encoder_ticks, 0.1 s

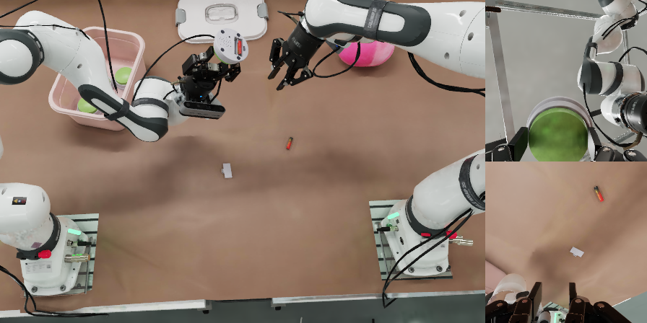R joints 23 -13 14 -134 39 122 70, 328 -135 302, -21 46 -86, -83 -56 -9, 31. L joints -2 46 -43 -123 -118 66 -82, 332 -6 421, -3 -51 86, 14 -85 -50, 67. Camera -272 -23 1195, 39 -1 -92, -5 -100 -1
2306,1899,2207,526,2491,3436,2844,31,2027,2572,1557,643,709,2801,1118,67

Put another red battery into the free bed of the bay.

2312,1912,2265,424,2356,3554,2785,31,2081,2620,1517,643,741,2826,732,27
